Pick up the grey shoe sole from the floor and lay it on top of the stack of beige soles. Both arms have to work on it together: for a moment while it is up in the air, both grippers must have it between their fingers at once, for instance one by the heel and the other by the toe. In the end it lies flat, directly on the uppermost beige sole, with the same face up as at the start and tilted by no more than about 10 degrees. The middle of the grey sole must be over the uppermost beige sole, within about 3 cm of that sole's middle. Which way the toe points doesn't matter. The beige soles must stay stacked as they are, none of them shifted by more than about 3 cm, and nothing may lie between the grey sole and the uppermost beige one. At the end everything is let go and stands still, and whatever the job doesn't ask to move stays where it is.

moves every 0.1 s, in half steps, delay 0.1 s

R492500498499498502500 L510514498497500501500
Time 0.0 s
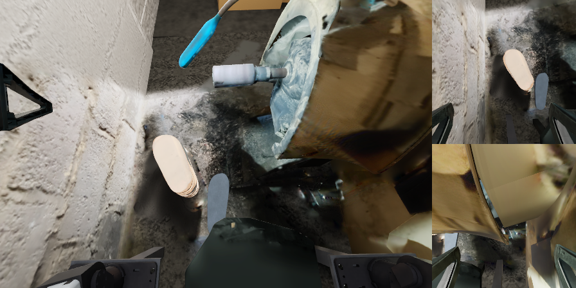C567 R607549287500588547600500501098 L429550282500590544600500501098

R482500495499494502500 L519530494493500501500
R471500492498492504500 L540564487487500500500
R461500489497490505500 L554584483484500501500
R448500482496486507500 L569608479479498502500
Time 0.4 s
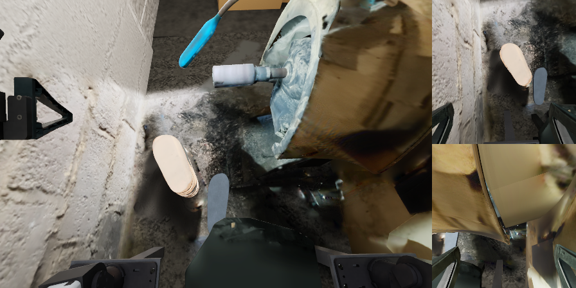C567 R605549287498588547600500503098 L434558281502592538600499498098

R439502475495484511500 L574622482478496504500
R423504467492480512500 L580632485477492506500
R413506460488478514500 L578636488478490504500
R407510453486474513500 L580636494478488504500
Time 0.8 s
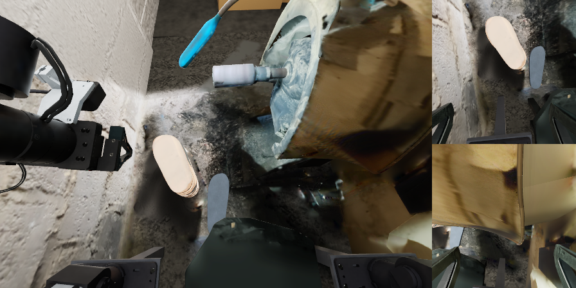C567 R595549286492589545599502514098 L449579275502598521600500492098

R408514451484476514500 L580640498478486504500
R412520448482476513500 L582644497478488504500
R414522449482476513500 L585644496479488502500
R416526450481476511500 L585646496479490502500
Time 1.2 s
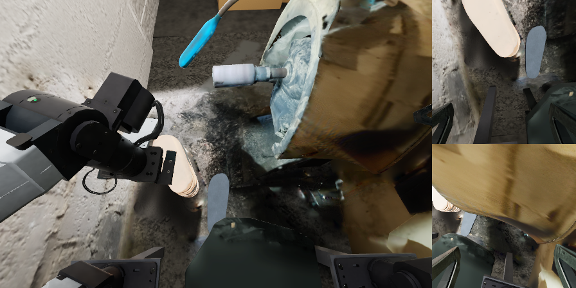C567 R581552281481591537595508529098 L463603272499600505600501492098

R417528451482476509500 L588648496479490501500
R419532452481478506500 L590650492479492498500
R422536455480478503500 L590652488479492498500
R423540463481480502500 L589654485479492498500
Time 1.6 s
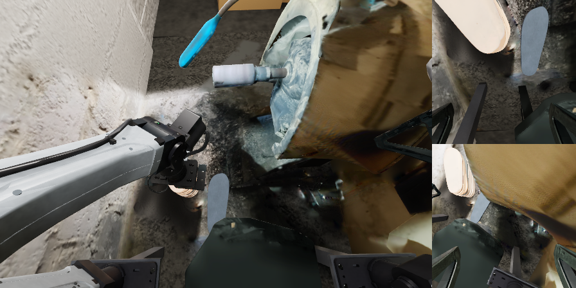C567 R567556275474593526590513543098 L477629270496599491600504491098

R423546470482480500500 L589652485479492496500
R424554472483482498500 L589650489483492494500
R425556475486484497500 L586652486483492494500
R432552479490486497500 L571646476485494494500
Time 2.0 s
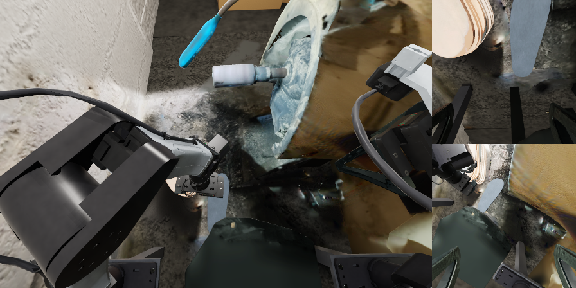C567 R555564270473595515583515553098 L489655266494597478600504491098

R441548483493490496500 L558640467486494497500
R455540488495494497500 L540614466490494497500
R463536492496496495500 L527592469492494498500
R474530493 L516568472494494499500
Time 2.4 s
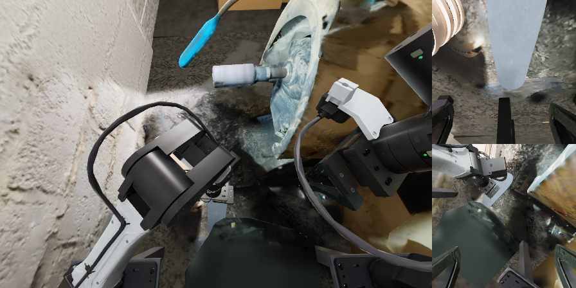C567 R545571267473596509579516560098 L498677262496596473600502491098

R479526494497498496500 L508556475495494502500
R489518495 L502536479495496502500
R496512495 L496520482494496504500
R500508496 L492510485494498504500
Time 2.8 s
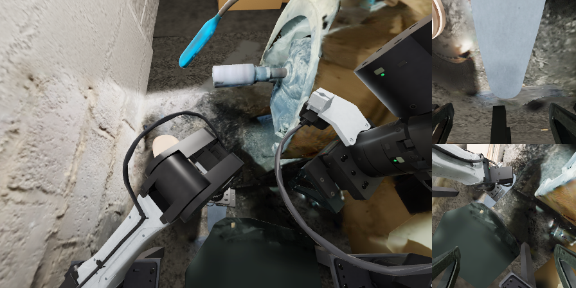C567 R541574266473596508578516561098 L501685260498596473600499492098

R501508494 L490506484493498505500
R501508494 L489506483493498505500
R501508494 L487506482492498507500
R503508495 L485506481492498507500
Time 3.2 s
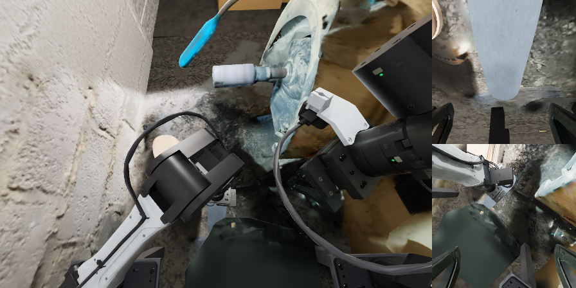C567 R541574266473596509578516561098 L501686260499597474600499493098

R503506495 L486504484492498507500
R505504496 L488500485495500506500
R505502496 L493498492
R504500497 L497498496
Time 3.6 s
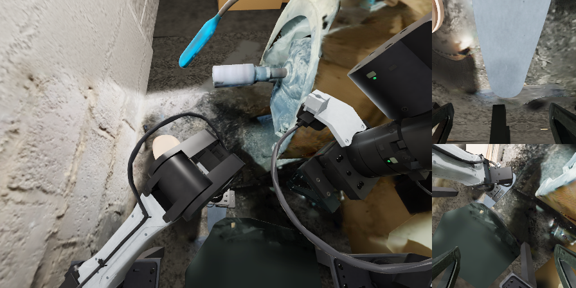C567 R541575266474596508578516560098 L500686258497596471600501493098

hold
hold
hold
hold
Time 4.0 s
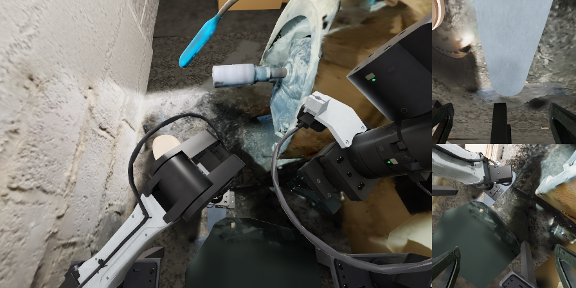C567 R542575266475596507578516560098 L500686258496595470600502493098

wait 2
L509512491
L516522481
L520546470
L519564467502500496500
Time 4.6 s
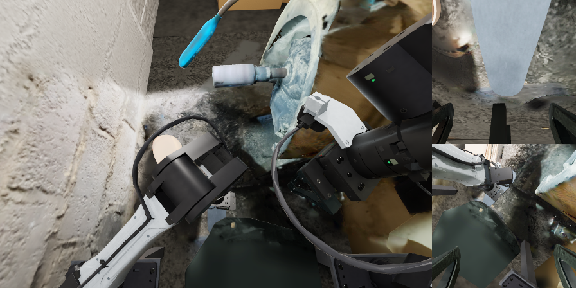C567 R542575266475597507578516560098 L501688256495595470600503492098

L515574474503498495500
L513576484504496493500
L514574491504496493500
L516574495505496491500
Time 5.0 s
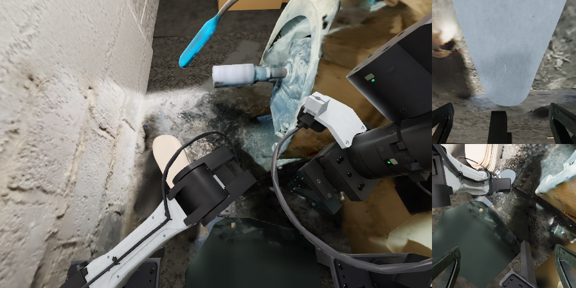C567 R542575266475597507578516560098 L501699250494595469600504492098

L515566497504498493500
L513560497504498493500
L513550502504498493500
L511544505503498495500
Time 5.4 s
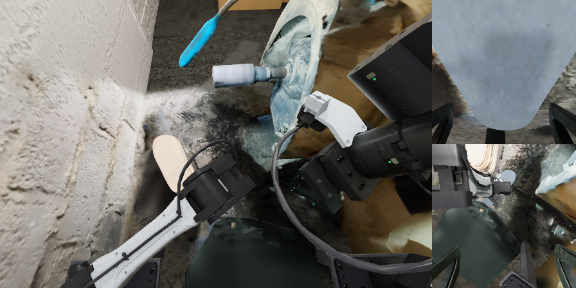C567 R542575266475596507578516560098 L501710249495595470600503493098

L509528505
L508514502
L504504500500500496467
L504504500500500496467
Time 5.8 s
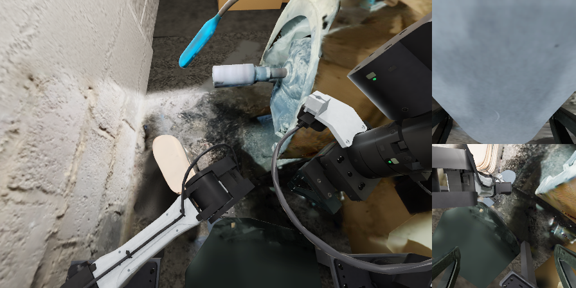C567 R542575266475596507578516560098 L502714249495595471600503493092

L504504500502500496482
L504504500502500496483
L504504500502500496483
L503502499502500496483
L503502499
hold
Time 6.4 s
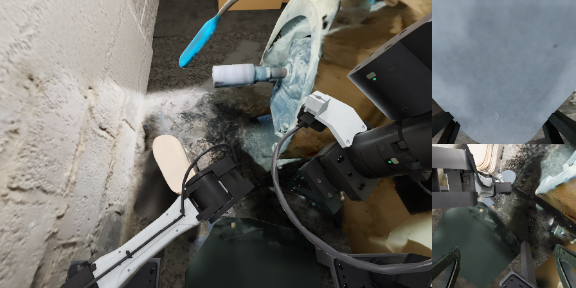C567 R542575266475596507578516560098 L502714249496596471600502493083

L504502500
L503502499
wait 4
L503488504
L503474508
L502438519
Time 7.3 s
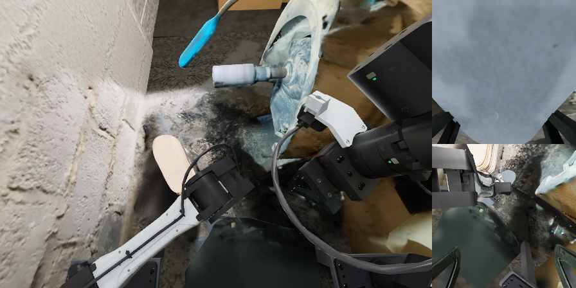C567 R542575266475596507578516560098 L502714249496596471600502493083

L507404530
R489512495501496498500 L523366557
R479524489500494496500 L539344583504500493490
R456554480502488492500 L537342595503496495490
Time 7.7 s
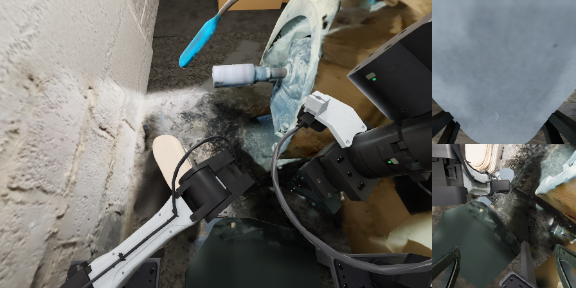C567 R541575266475597508578515561098 L502703252496595470600502494083

R439582475504486488500 L521348591499494502490
R424612477511488488500 L491362588495488506490
R414626487518492491500 L472368589494484508490
R413628503526498498500 L446370592494476508490
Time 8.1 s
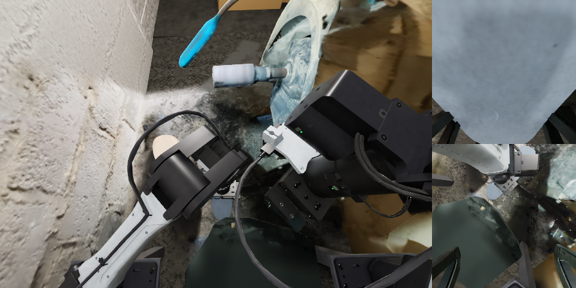C567 R532587260481598506572510569098 L507682268502596473600498501083

R412624518532504503500 L430370592495470506490
R414616532537510510500 L421372583495462504490
R415610539540512514500 L420374573496454503490
R419602544542516519500 L432386553498454504490
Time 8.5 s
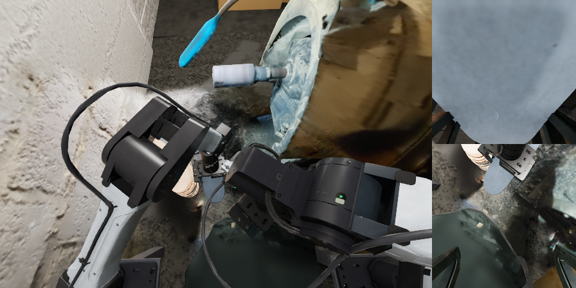C567 R520609259485597517570499572098 L496667283506596472598500520083

R423594546543516522500 L446396535497452501490
R427584546544518527500 L462418512496460503490
R429576547544520532500 L473434500495468502490
R433566547543522535500 L488452494496480503490
